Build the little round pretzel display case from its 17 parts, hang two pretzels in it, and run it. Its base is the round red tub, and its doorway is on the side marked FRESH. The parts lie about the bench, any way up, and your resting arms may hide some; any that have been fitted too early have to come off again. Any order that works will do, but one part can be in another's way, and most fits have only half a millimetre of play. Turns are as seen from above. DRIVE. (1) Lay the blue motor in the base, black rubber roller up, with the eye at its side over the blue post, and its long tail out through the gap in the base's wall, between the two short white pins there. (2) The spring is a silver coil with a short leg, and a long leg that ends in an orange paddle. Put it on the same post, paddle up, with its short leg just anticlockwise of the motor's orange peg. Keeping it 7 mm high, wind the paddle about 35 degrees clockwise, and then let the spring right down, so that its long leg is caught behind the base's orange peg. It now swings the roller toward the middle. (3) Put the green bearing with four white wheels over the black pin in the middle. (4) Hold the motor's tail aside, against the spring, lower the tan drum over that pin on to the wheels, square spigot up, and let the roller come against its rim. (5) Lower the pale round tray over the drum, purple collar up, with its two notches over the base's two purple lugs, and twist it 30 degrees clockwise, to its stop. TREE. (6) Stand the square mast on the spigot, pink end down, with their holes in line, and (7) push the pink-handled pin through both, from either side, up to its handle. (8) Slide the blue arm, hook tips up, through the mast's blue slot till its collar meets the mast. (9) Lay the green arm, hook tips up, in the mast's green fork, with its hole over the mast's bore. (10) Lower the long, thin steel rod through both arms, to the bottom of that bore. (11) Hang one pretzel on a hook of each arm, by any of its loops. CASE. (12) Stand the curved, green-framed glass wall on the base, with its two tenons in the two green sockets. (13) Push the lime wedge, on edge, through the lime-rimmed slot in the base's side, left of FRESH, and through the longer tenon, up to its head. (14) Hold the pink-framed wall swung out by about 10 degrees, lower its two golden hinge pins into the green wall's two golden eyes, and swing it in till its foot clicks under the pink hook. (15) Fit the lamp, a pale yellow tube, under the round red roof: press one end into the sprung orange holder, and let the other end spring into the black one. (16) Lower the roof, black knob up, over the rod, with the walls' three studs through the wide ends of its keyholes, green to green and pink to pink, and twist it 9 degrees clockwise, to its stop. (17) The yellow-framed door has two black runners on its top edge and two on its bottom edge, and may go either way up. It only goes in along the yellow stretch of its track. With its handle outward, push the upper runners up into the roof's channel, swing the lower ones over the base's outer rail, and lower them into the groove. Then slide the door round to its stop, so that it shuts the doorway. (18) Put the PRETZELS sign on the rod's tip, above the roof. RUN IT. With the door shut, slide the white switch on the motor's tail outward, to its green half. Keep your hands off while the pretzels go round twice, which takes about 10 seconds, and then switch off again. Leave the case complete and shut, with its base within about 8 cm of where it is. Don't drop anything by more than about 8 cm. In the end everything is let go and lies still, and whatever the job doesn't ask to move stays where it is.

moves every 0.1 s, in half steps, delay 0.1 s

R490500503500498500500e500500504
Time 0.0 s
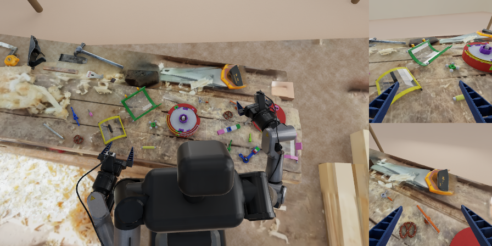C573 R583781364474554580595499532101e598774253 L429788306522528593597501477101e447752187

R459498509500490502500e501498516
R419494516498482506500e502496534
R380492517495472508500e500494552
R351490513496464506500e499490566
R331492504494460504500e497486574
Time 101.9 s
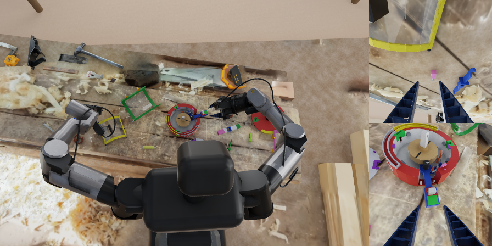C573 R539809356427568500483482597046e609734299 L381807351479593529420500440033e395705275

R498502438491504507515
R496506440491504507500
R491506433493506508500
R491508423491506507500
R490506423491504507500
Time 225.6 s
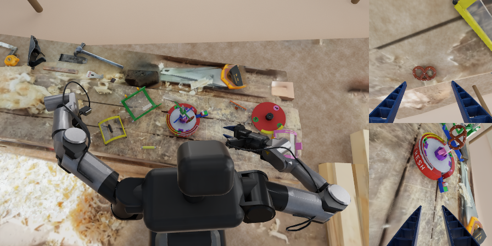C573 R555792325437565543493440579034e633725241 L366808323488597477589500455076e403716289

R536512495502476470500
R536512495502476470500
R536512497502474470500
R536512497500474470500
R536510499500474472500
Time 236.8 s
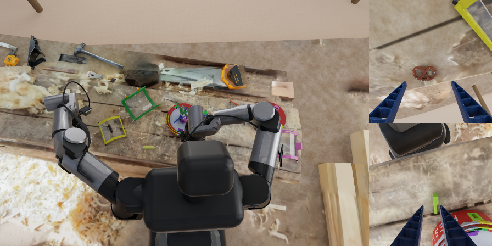C573 R512806310493599486407499538028e580718317 L366808323488597477589500455076e403716289

R476460502486536521500e549526484
R479448509486544523500e558530478
R487440519484548525500e564530471
R498434530484552525500e571530465
R513432541484558523500e573528457
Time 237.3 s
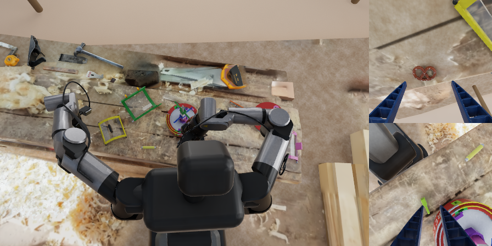C573 R507793312468593481429489569028e593724312 L366808323488597477589500455076e403716289

R529430546484560523500e576524449
R546430551484560521500e576520441
R562432555487560517500e575512437
R572436553489558515500e569504435
R581440548491556511500e565498432
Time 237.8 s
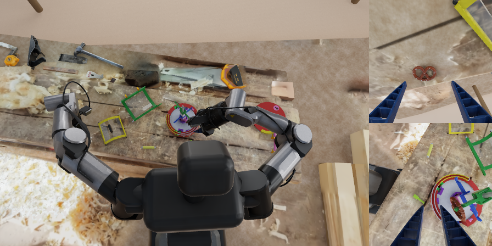C573 R517775325445583494476491597028e611729299 L366808323488597477589500455076e403716289

R585446540493552508500e557492434
R584450532496548506500e551486437
R578456524496542504500e542480443
R569462517496536502500e534478450
R559468512498530500500e527478458
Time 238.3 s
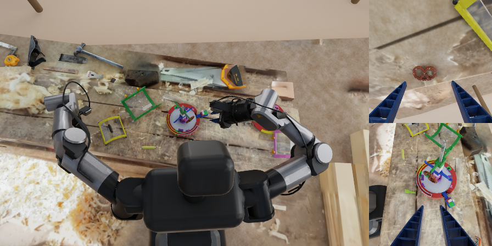C573 R537762333441580514519497598028e624726284 L366808323488597477589500455076e403716289

R548474507500524498500e521482465
R536480503500516498500e514486475
R522488502500510500500e507490486
R510496501e502496494
hold
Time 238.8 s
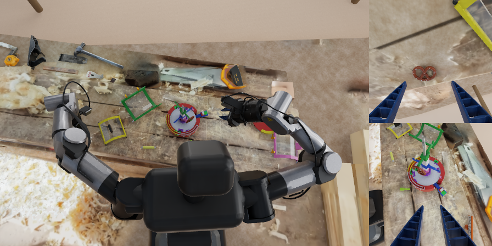C573 R546757335444580523534497594028e628722277 L366808323488597477589500455076e403716289

hold
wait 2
L490524495500502498500e502518502
L471568482500508498500e510554505
L468582472500508500500e510562503
L483548479e504534498
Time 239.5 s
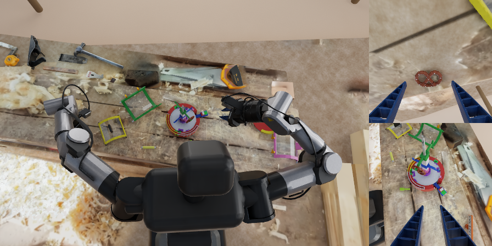C573 R546757335444580523535498594028e628722277 L362816321488597478587500451076e404721289

L497512492
hold
hold
hold
hold
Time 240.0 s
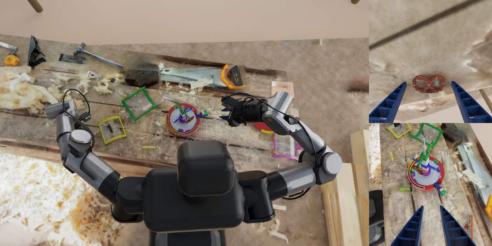C573 R546757335444580523535498594028e628722277 L361819319488597478587500451076e404724289

L502500502500500500460
L502500502500500500460
L500500500500500500460
L500500500500500500460
L500500500500500500460
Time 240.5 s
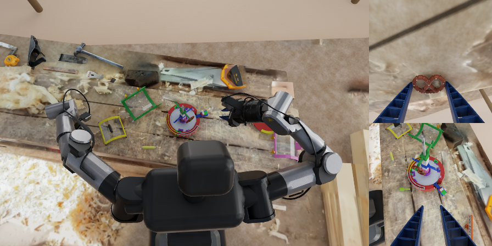C573 R546757335444580523535498594028e628722277 L361819319487597478587500451053e404724289

L500500500500500500460
L500490500
L500480500
L496474500
L496474498
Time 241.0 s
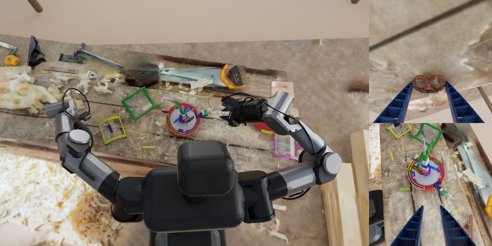C573 R546757335444580523535498594028e628722277 L361817320488597478587500451053e403722288

L498474498
L498472498
L498484498
L496494498
L496498498
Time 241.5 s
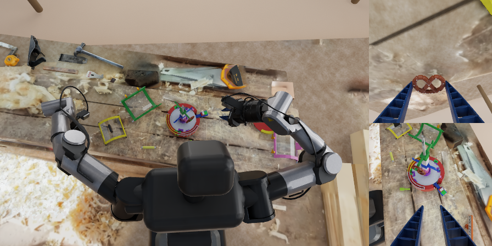C573 R546757335444580523535498594028e628722277 L361812320488597478587500451053e401718287

hold
hold
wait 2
L506502496500500496490e498500498
L529508494505502482490e487494481
L559508492514506467490e471484460
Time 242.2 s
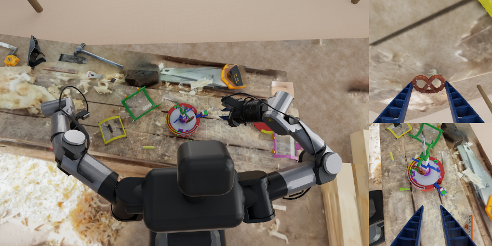C573 R546757335444580523535498594028e628722277 L361812320489597478587499451053e401718287

L583496496523508454490e460470437
L598472505534512448490e459460425
L603440517542514449490e462450413
L607406524548516451490e469440408
L602380529551516460490e481434408
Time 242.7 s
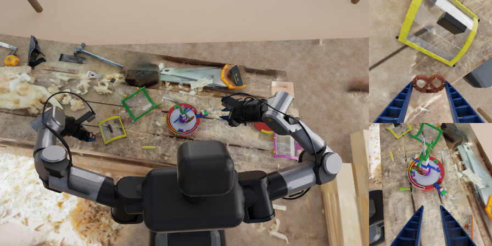C573 R546757335444580523535498594028e628722277 L386804321531595505574478437053e392708269

L594368525548516467490e492430413
L587368518544516475490e503432424
L573384511537514485490e509440436
L558410506529512490490e511452455
L536444505516508495490e510470475
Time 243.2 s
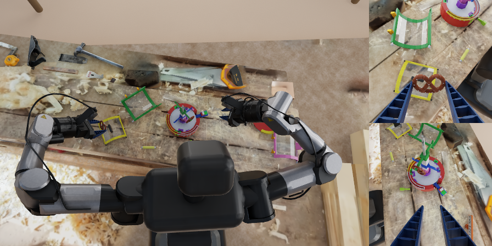C573 R546757335444580523535498594028e628722277 L409774326556577532559490420053e391693250

L512480501e505486492
L502496500
hold
hold
hold
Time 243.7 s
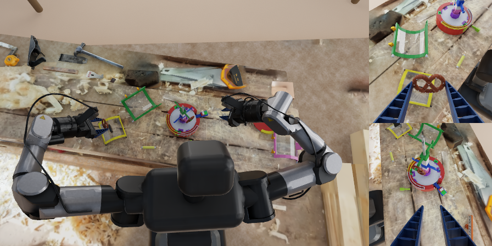C573 R546757335444580523535498594028e628722277 L412769326557575534557493418053e392690248

L508506505e500504504
L533532510502506498490e495516516
L569566517502514494490e490538533
L607592518505518488490e487558545
L637602514509520485490e487578545
L664602504512516479490e487598535
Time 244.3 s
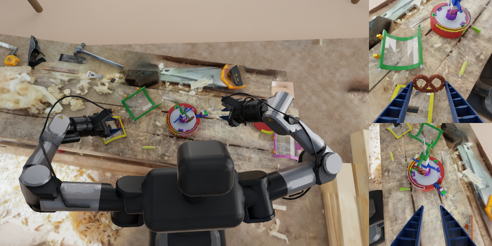C573 R546757335444580523535498594028e628722277 L428783330563571532549495413053e390699253

L679590497516510473490e492616524
L683566491518504469490e499624508
L673536494520494467490e507626488
L650506503522484468490e516622471
L616484510520476469490e521612457
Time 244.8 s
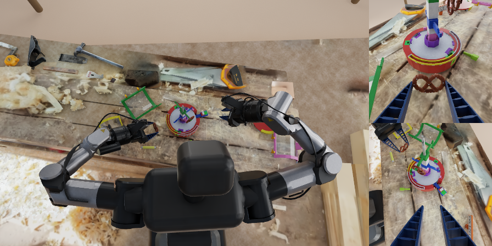C573 R546757335444580523535498594028e628722277 L471800331578547541546500411053e390727256

L581472518516470473490e526596450
L549468520514470479490e528576452
L525472518509476485490e523554460
L509482513505484490490e516530475
L504492506502494496490e507512490
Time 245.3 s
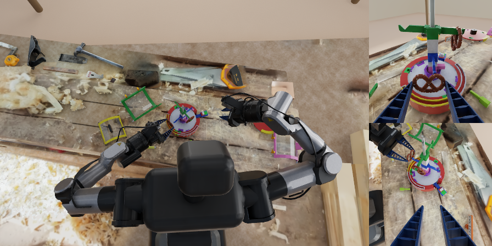C573 R546757335444580523535498594028e628722277 L486794336573527562565501424053e395747246

hold
hold
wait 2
L502502502
L504504504
L508504507
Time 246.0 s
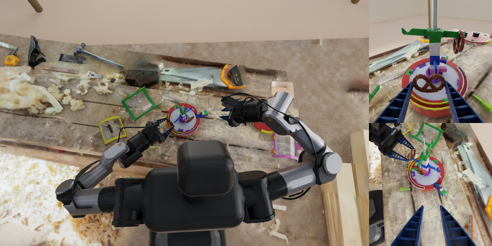C573 R546757335444580523535498594028e628722277 L487793337573526564566500425053e396748245

L511502509
L508502505
L508500505
L508502507
L510500507
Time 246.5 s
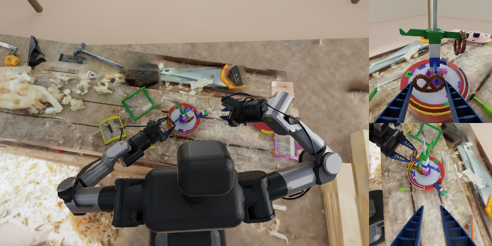C573 R546757335444580523535498594028e628722277 L489793338573525564566500425053e397749248

L508502507
L506502504
L504504504
L506506502
L506506502
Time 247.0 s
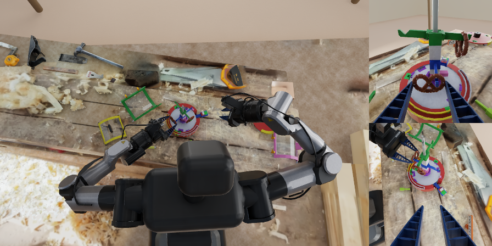C573 R546757335444580523535498594028e628722277 L490794340573525564566500425053e397750250

L506506502
L504504504
L502506502
L500508500
L500510498
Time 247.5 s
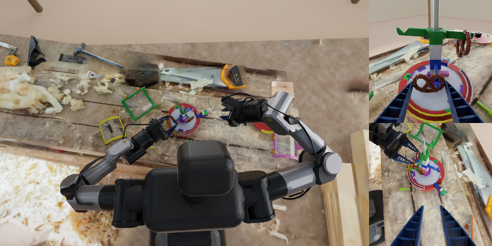C573 R546757335444580523535498594028e628722277 L491795340573525564566500425053e398751251

L500510498
L500510498
L500508500
L500504500
hold
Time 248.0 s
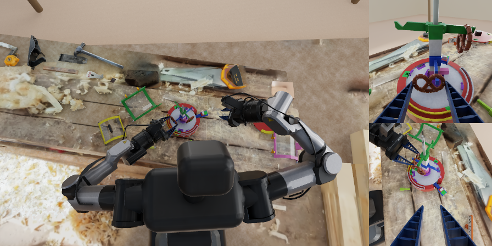C573 R546757335444580523535498594028e628722277 L491797340573526564566500425053e399753250

hold
hold
L500500500500500500527
L500500500498500500527
L500500500498500500522
L500500500500500500505
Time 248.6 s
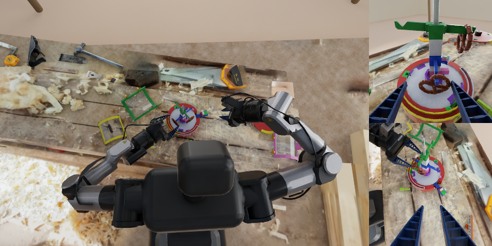C573 R546757335444580523535498594028e628722277 L491797340573526564566500425076e399753250

hold
hold
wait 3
L494498494
L489496489
L485496487
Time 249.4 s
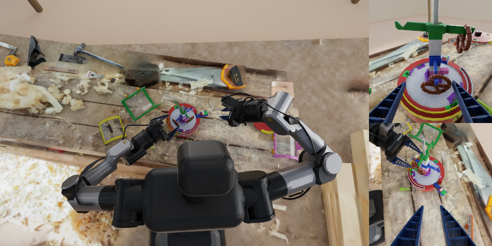C573 R546757335444580523535498594028e628722277 L490797339573525564566499425078e398752250

L485496489
L492498493
L492498493
L490498493
L489498491
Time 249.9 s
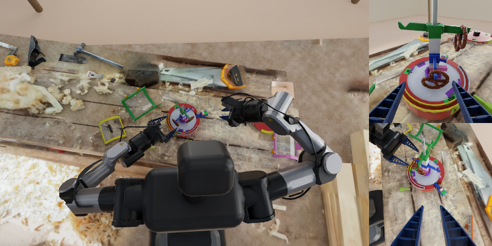C573 R546757335444580523535498594028e628722277 L488796337573525564566499425078e397751247

L490498493
L492498493
L492498493
L492498493
L492498493
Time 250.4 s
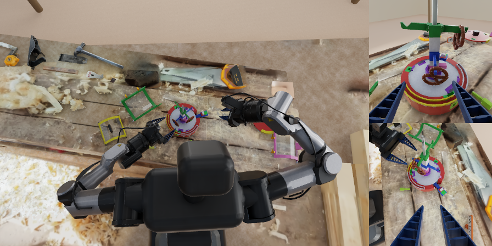C573 R546757335444580523535498594028e628722277 L486795336573526564566500425078e397750244

L494498494
L494498494
L494498496
L492498495
L492498493
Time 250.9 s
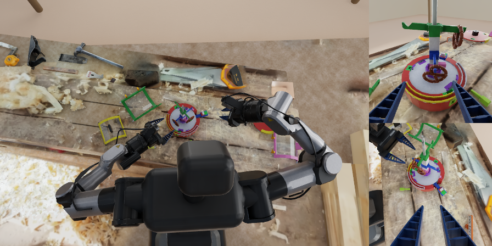C573 R546757335444580523535498594028e628722277 L485795335573526564566500425078e396749242

L492498493
L494498496
L496498498500500500460
L498498498500500500460
L500498498500500502467
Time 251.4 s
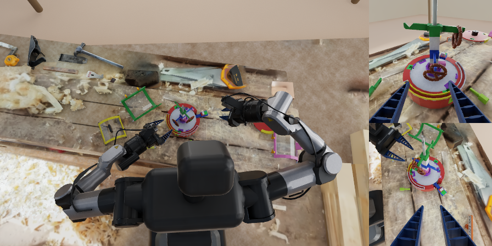C573 R546757335444580523535498594028e628722277 L483794334573526564566499425056e396748241

L500500500500500502486
hold
hold
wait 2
L502496500500502498500e500502500
L506484504504506496500e502502504
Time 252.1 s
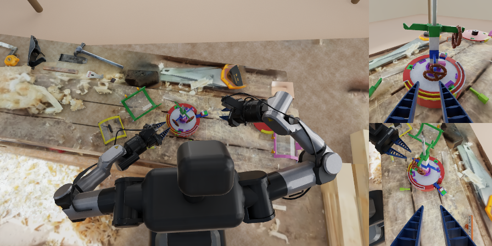C573 R546757335444580523535498594028e628722277 L484794333573526563566500425033e395747242

L509470511508510497500e501502512
L515458515508516495500e501502520
L517452513510522497500e502504526
L515454511510526501500e502502530
L510464507506528504500e502502534
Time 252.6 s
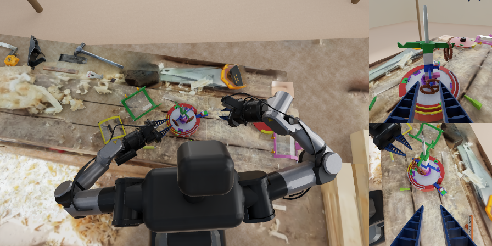C573 R546757335444580523535498594028e628722277 L487786334582520553554501416033e396748246

L500476506499528512500e503500536
L487490507495526518500e503500538
L473502512492522526500e503498540
L457516517486516531500e505496540
L440520524483508535500e505494540
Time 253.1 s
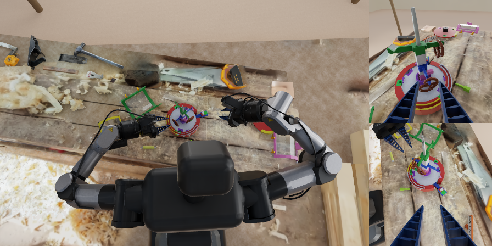C573 R546757335444580523535498594028e628722277 L484785335588536531533501405033e396747255

L428522531481498537500e505494536
L419518534479492535500e506492534
L417512534480486533500e506492532
L421508532484482529500e504492526
L434502527488484523500e505494520
